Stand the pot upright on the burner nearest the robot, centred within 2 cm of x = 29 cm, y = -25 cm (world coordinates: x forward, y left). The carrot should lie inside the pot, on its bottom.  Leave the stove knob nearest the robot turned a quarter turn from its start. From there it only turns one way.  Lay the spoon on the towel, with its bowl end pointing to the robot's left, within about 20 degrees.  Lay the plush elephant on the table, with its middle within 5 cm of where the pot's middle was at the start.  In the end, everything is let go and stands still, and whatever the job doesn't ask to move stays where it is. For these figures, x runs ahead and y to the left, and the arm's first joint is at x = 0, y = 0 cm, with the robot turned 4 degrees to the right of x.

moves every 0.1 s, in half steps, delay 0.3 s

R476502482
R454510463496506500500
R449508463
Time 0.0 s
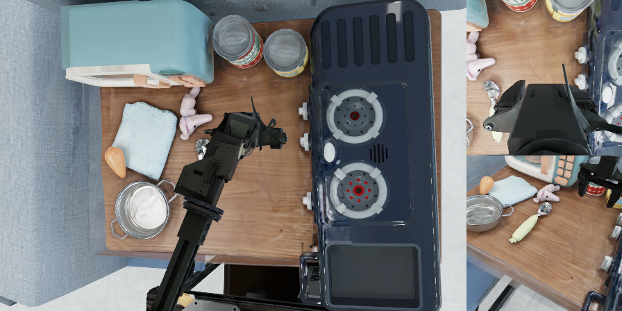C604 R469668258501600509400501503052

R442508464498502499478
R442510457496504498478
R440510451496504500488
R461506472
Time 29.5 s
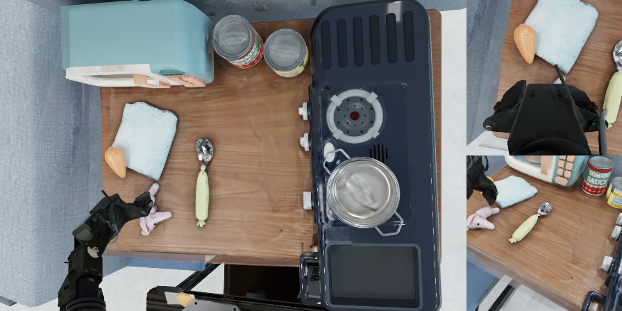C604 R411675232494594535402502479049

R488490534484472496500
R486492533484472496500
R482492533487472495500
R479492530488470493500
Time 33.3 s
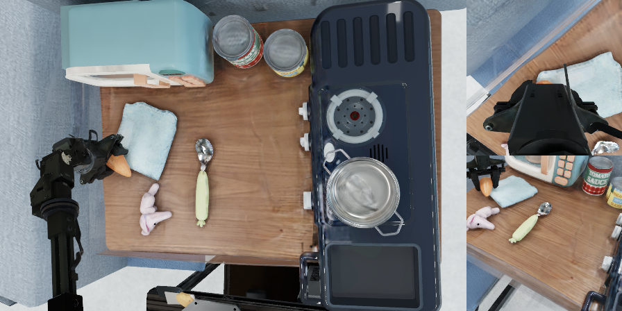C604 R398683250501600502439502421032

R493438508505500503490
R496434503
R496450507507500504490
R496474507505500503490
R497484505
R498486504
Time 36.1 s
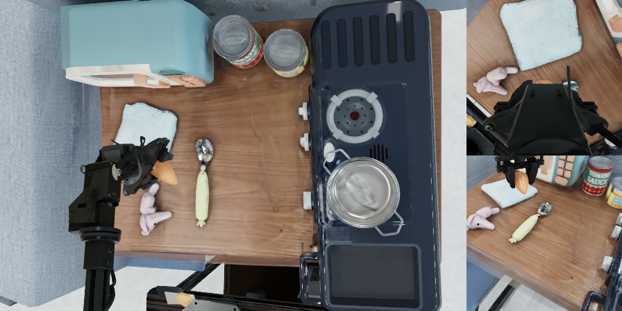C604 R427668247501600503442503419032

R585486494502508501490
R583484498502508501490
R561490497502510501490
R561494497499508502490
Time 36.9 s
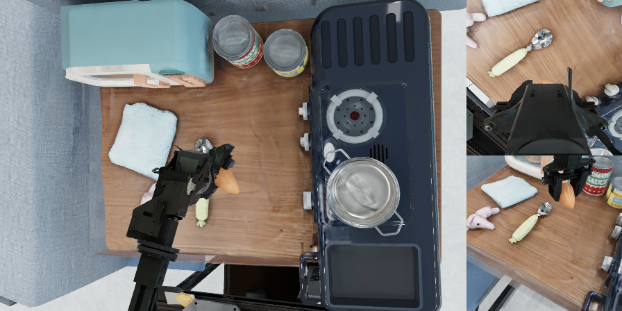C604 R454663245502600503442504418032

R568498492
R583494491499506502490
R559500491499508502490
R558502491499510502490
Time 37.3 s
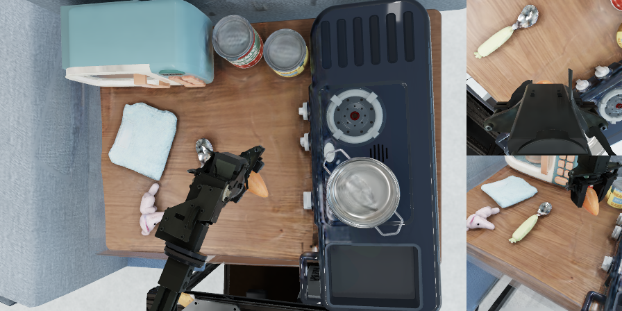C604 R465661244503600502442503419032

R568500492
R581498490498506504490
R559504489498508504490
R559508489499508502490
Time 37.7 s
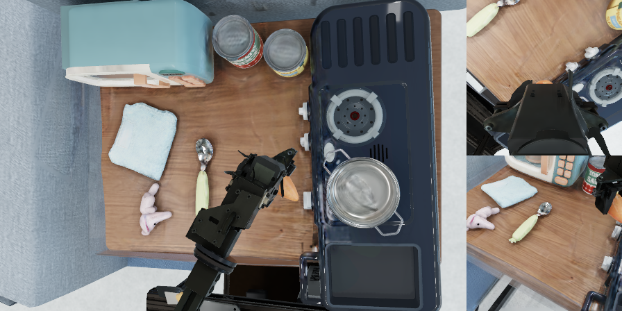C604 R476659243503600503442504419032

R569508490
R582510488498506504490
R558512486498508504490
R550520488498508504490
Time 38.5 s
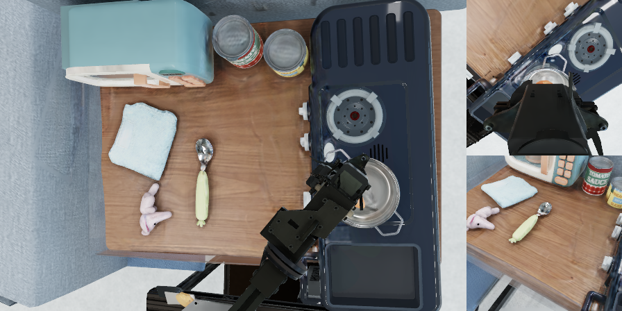C604 R498658242504600502441504419032

R503540490497504505490
R503536490497504505490
R502534492498504504490
R502532492498504504490
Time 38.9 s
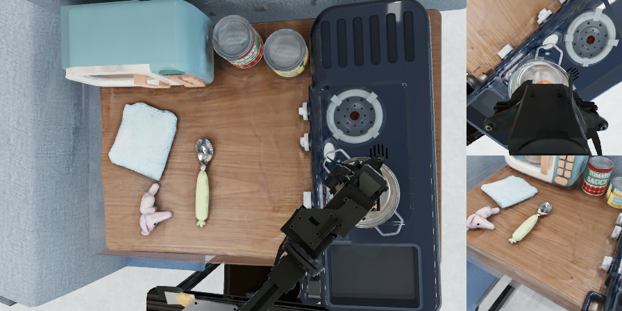C604 R502663241504600502440504420032

R502530492497504505490
R504524493498504504490
R504524493
R502526492498504504490
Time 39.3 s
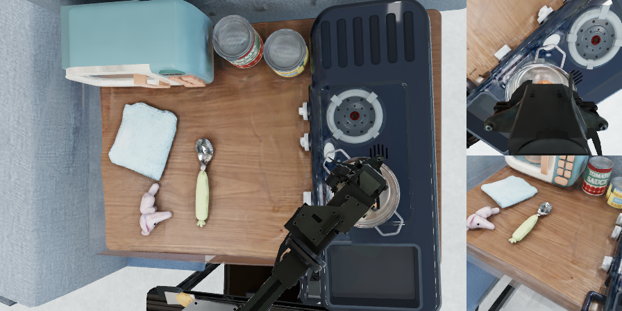C604 R502667241504600502440504420032

R502526492497504505490
R502522492498504504514
R502516492498504504512
R502514492498504504509
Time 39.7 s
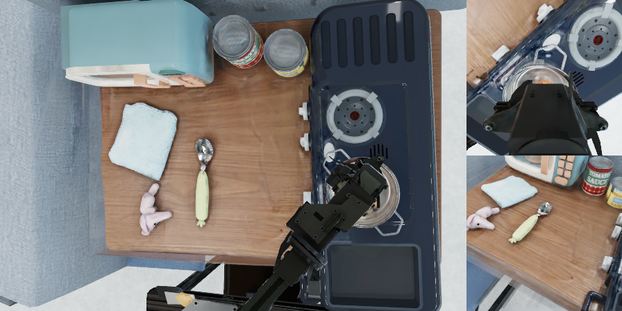C604 R502669242504600502440504420032

R502512492
R502512492
R502512492
R503508495
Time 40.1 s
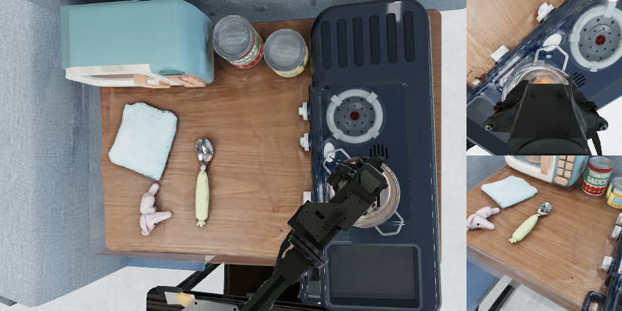C604 R502670241503600502440504420042

R501504498
hold
hold
hold
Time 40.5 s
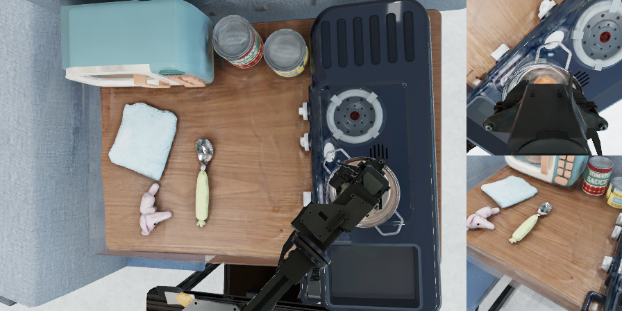C604 R502672240502600501439502420042

R503452504504500497500
R503408506505498496500
R491412509505502496500
R477430513508504493500
R450466504504514497500
R433488497500524500500
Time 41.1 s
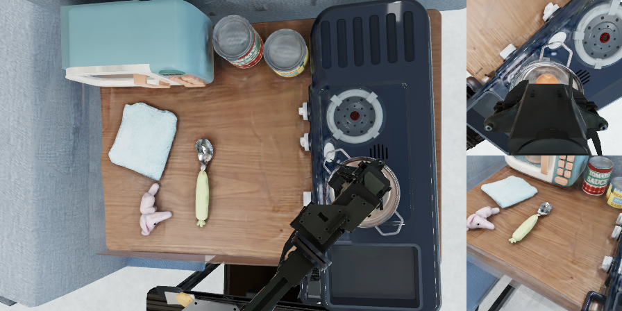C604 R502666240500600499439500421042

R440492501500512500500
R437492507501512498500
R427492504504524497500
R433494502503516499500
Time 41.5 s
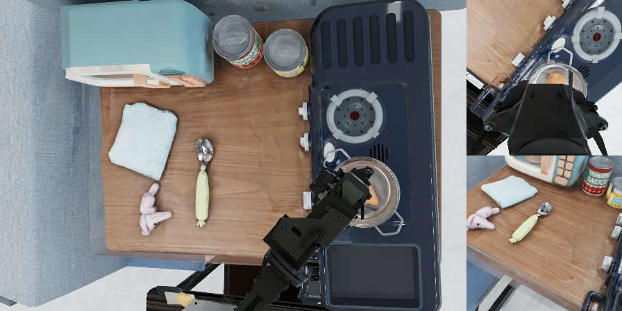C604 R496660239501600500428501430042

R432498504501514498500
R426506503502520496500
R433506502504514497500
R430508503503514499500
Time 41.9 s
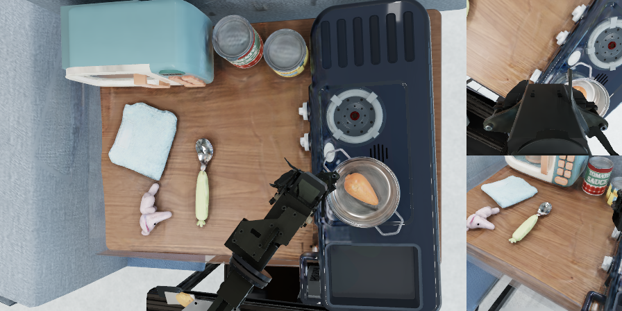C604 R485661238501600500418501443042

R427514501501522498500
R431514501501516498500
R428514502501514498500
R428516499501520498500
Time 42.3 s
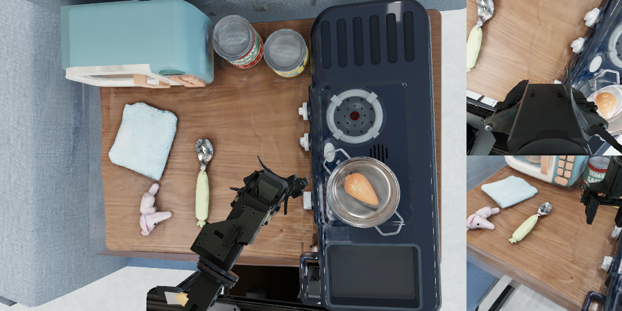C604 R474664238501600500408501460042

R432514499501516498500
R430514498503514499500
R428516499503518499500
R433516497501514498500
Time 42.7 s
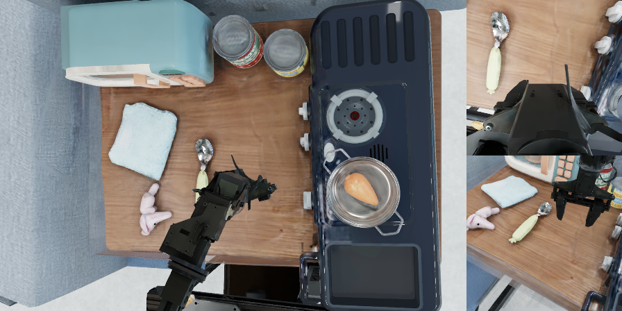C604 R463669237501600499403501477042

R442514498501508498500
R454514497500508500500
R462512499500506500500
R469508499501504498500
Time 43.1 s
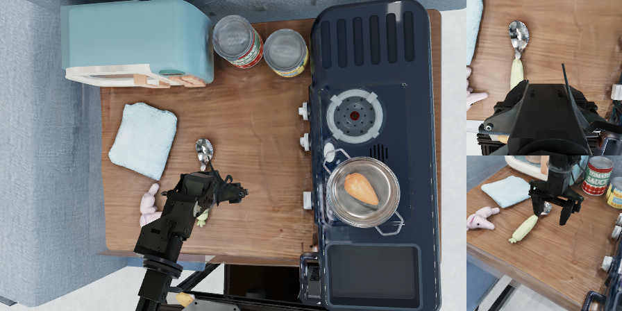C604 R452673236501600500400501493042

R473508499500502500500
R478506499498500499500
R479506500500502500500
R478506499500502500500
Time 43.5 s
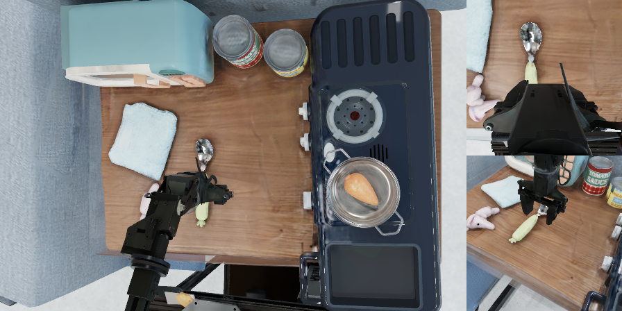C604 R446676236501600500400501500042

R480508498498502499500
R480508498
R485506499
R491502500
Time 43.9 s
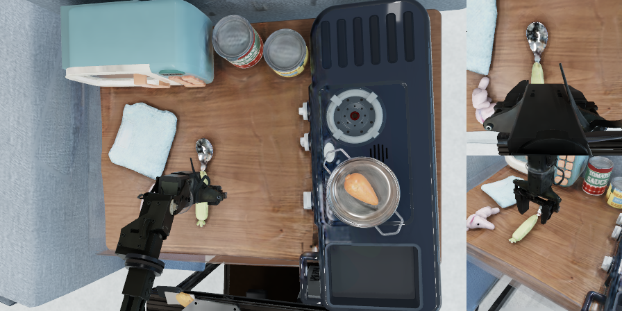C604 R444676236501600500400501504042

R493500501
R493500501
R493500501
R493500501
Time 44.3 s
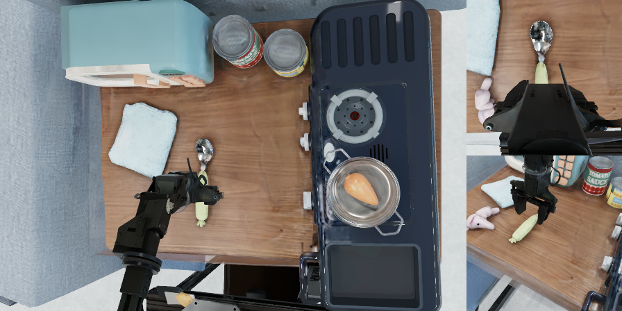C604 R443677236501600500400501504042

R495500502
hold
hold
hold
hold
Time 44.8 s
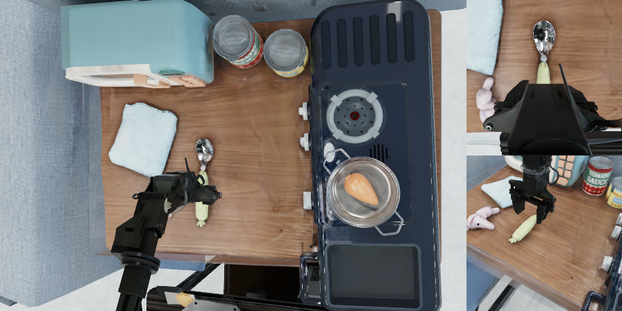C604 R442677236501600500400501503042

R500518500
R501536498
R500538496
R498530495
R499522497
R499518497
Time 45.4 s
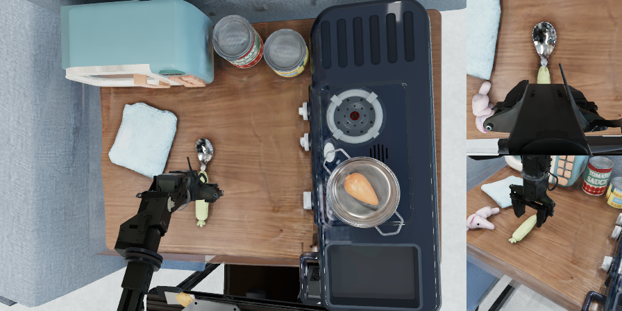C604 R442681236501600501400501503042

R500510496498502499460
R499504497500502500460
R501502498500500500472
R501500498500498500480
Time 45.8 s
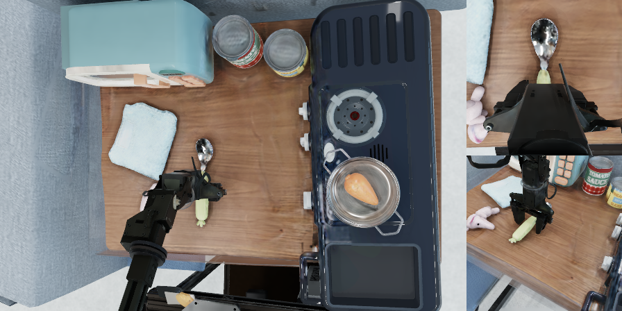C604 R442685236501600500400501503035

R501500498500500500480
R501500498500500500480
R501478507504500500490
R499456513507500499490
R503444511
R508434507506504501490
R508452511506504501490
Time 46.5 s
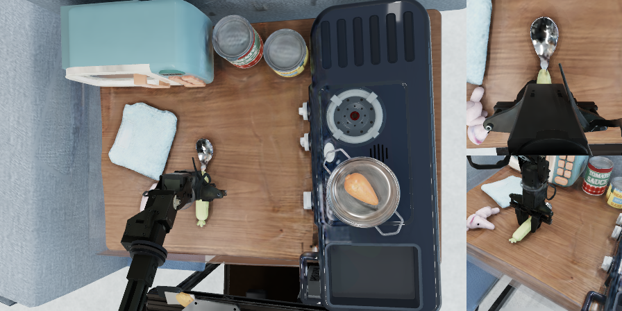C604 R442685235501600499400501504021

R506472510507502499490
R503488506
R503488506
R503488506
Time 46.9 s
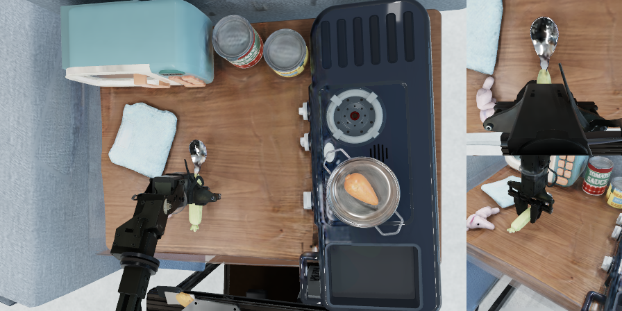C604 R441678235501600500400501504021

R503488506
R504492505
R503496504
hold
hold
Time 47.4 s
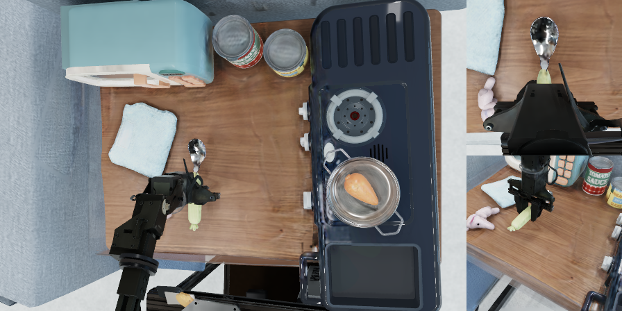C604 R441677236501600501400501504021

R502498501500454500490
R503500499500408500490
R502500501501398498490
R500500500501400498490
R499500502501398498490
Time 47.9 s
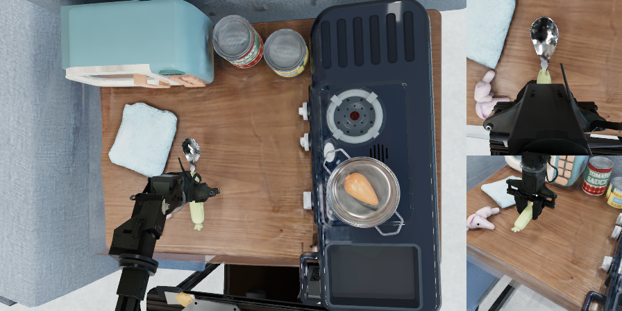C604 R441676236501600501402501480021

R499500502501396498490
R476506519498430499490
R451514535496466500490
R456514531496478500490
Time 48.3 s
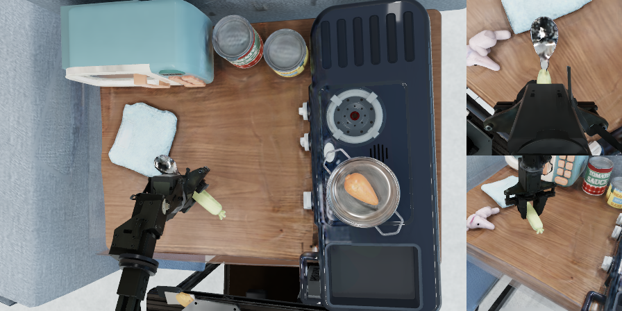C604 R438676237501600503446503416021

R450520529494472499490
R446516541496468498490
R453514536497474496490
R450516534496474498490
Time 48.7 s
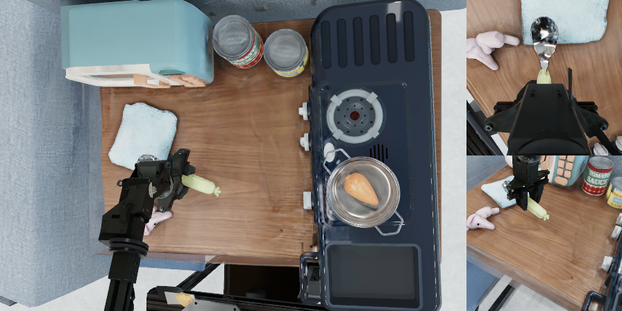C604 R432676242501600504468504405021

R446516536496470500490
R452516533496474498490
R457520524496478498490
R463520521496480498490
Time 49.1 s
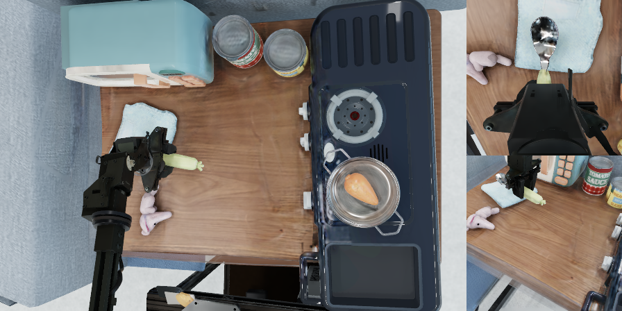C604 R423676251500600504484504401021

R469518515496484498490
R477526508496490498490
R484528505498492499490
R485526506500492500490
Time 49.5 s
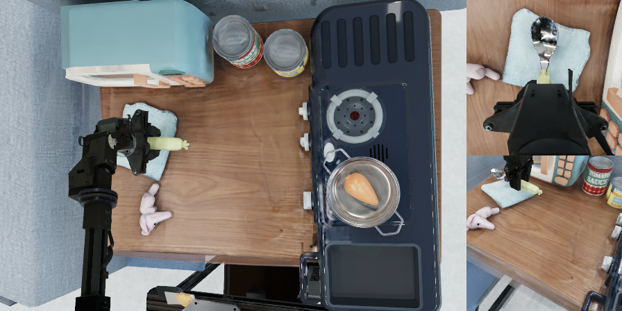C604 R417677256500600504496504400021

R487520502498494499490
R490518497
R492520493496494498490
R494522490496496498490
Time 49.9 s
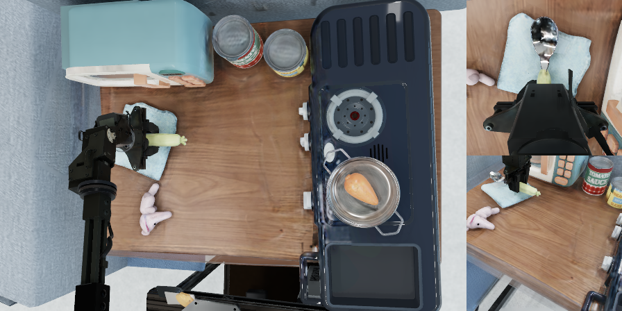C604 R415680257500600502498502400021

R495526488496496498490
R494520490496496498490
R493516492495496497516
R493516492496494498516
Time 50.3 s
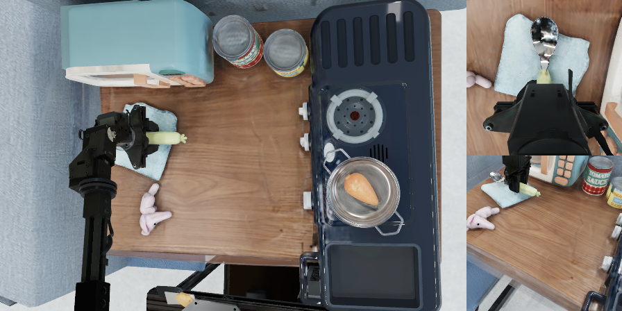C604 R414681258500600504499504400021

R495514493496496498513
R495512493
R495514493496496498500
R495512493
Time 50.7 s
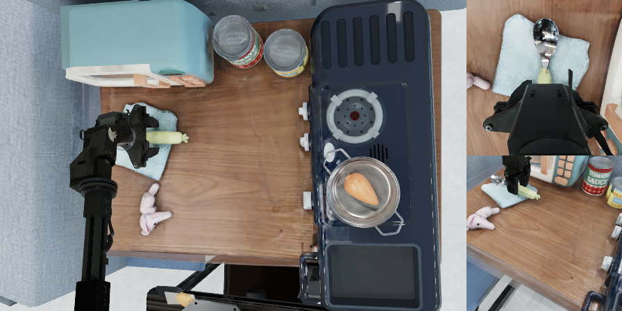C604 R414682258500600504499504400035

R497508494
hold
hold
hold
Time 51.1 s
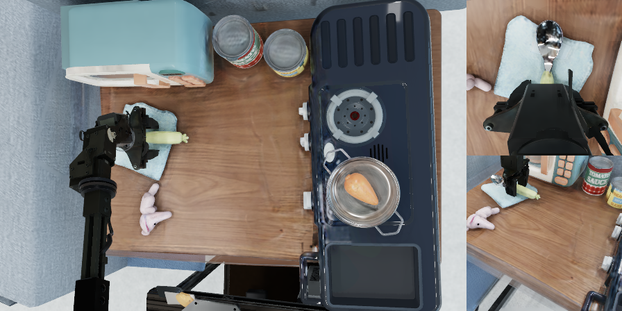C604 R414683257501600502500502400035

hold
R499466502504500502500
R497430505507500504500
R503410506506500501516
R511394508506504501516
R509426512508504502509
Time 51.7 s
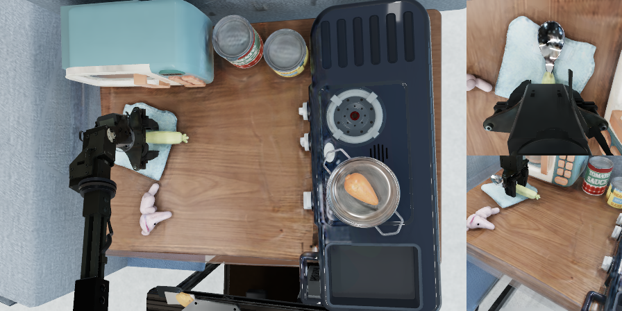C604 R414682256501600501501501400035

R506466510508502502500
R504484505
R504488505
R504488505
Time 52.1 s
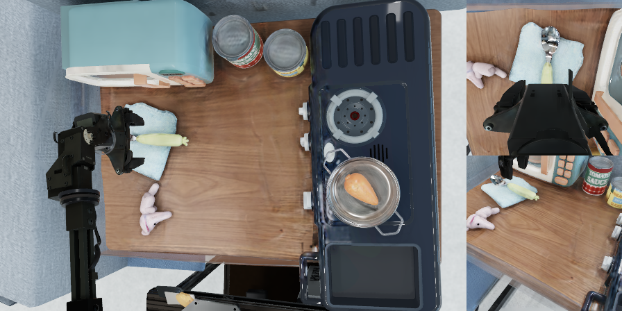C604 R413669256501600502501502400051

R504488505
R505490503
R504492502
R504496502
R504498502
hold
